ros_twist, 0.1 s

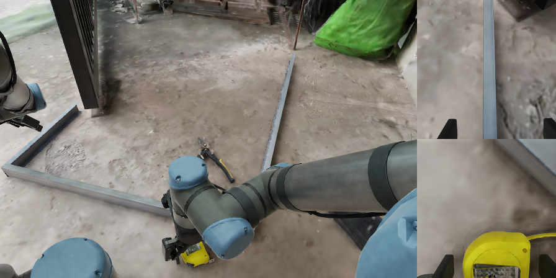R 186 157 12, 0 0 -100, 69 -73 0, 87. L 391 838 109, 50 3 -86, 5 -100 0, 87. Camera -127 10 706, 71 24 -66, 31 -95 -1

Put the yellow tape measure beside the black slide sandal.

right_twist: {linear: {x: 0.000, y: 0.000, z: 0.000}, angular: {x: 0.00, y: 0.00, z: 0.00}}
right_gripper: {position: 0.084}
left_twist: {linear: {x: 0.000, y: 0.000, z: 0.000}, angular: {x: 0.00, y: 0.00, z: 0.00}}
left_gripper: {position: 0.088}
